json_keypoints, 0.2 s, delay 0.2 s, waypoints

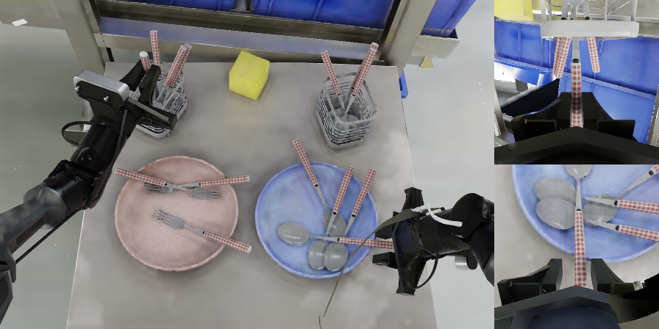R 254 -240 48, 15 31 -94, 98 -18 10, 32. L 502 151 169, 93 -36 -3, 36 93 0, 10. Camera -2 8 860, 44 -3 -90, 1 -100 3
{"right": {"points": [235.7, -276.6, 160.4, 228.2, -235.4, 45.0, 278.8, -244.5, 50.1]}, "left": {"points": [389.9, 193.3, 172.9, 507.3, 164.7, 169.0, 496.6, 136.6, 169.0]}}

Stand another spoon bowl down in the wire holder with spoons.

{"right": {"points": [238.8, -277.6, 155.8, 247.2, -239.0, 42.0, 266.8, -242.5, 44.0]}, "left": {"points": [372.3, 199.6, 176.0, 493.7, 182.3, 170.1, 475.7, 133.7, 169.4]}}
